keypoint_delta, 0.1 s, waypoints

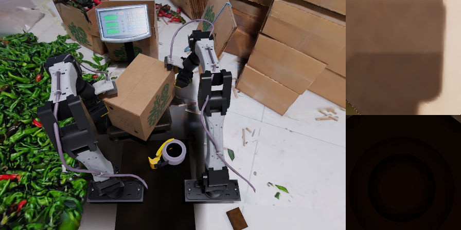R 13 704 655, -56 83 1, -3 -3 100, 70. L -278 672 487, 33 93 13, 39 0 -92, 70. Camera 934, 0 84 54, 100 0 0

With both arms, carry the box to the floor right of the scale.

R481484496502506505501497513 L521502492496502493493502501
